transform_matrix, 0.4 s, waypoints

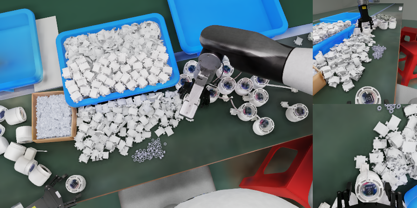R 393 -136 48, -22 16 -96, 61 80 0, 68. L 204 308 41, 39 -82 -42, -91 -42 0, 69. Camera 181 37 952, 24 -5 -97, -22 -97 0
right matrix: -0.764 0.606 -0.221 0.393 0.584 0.795 0.165 -0.136 0.276 -0.003 -0.961 0.048; gripper: 0.068
left matrix: 0.175 -0.905 0.387 0.204 -0.379 -0.425 -0.822 0.308 0.909 -0.003 -0.418 0.041; gripper: 0.069

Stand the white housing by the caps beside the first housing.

right matrix: -0.763 0.608 -0.219 0.394 0.586 0.794 0.164 -0.136 0.274 -0.003 -0.962 0.048; gripper: 0.069
left matrix: 0.177 -0.906 0.385 0.193 -0.384 -0.424 -0.820 0.328 0.906 -0.002 -0.423 0.076
